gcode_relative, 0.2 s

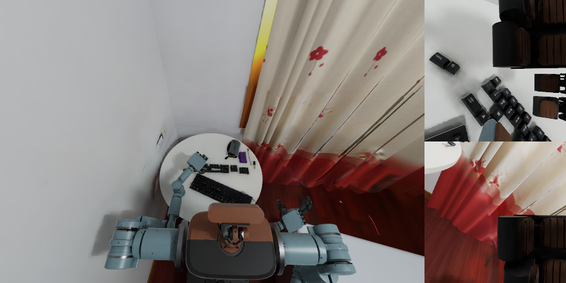R 276 -411 142, 78 1 -62, -4 100 -2, 144, tips -79 -43 124, -125 -204 92, -100 -217 86, -14 -82 62, 6 -92 53. L 570 160 83, 21 27 -94, 96 -22 15, 42, tips -73 76 106, -77 127 113, -55 141 112, -12 82 61, 8 92 54. Camera -103 67 1176, 64 1 -77, 3 -100 1

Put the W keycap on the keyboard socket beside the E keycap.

T1 G91 G1 X0.0 Y0.0 Z0.0 A0.0 B0.0 C0.0 S143.9
T2 G91 G1 X6.1 Y4.9 Z-12.1 A0.6 B4.0 C4.0 S45.2
